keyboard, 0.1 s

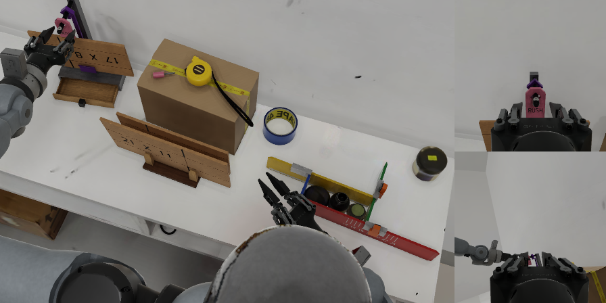R 79 1022 443, -63 -33 70, 65 26 71, 23. L -386 1029 828, 18 33 93, 98 0 -19, 50. Camera 1300, 0 90 44, 100 0 0

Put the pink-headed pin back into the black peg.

L> a1 r1 s5 x1
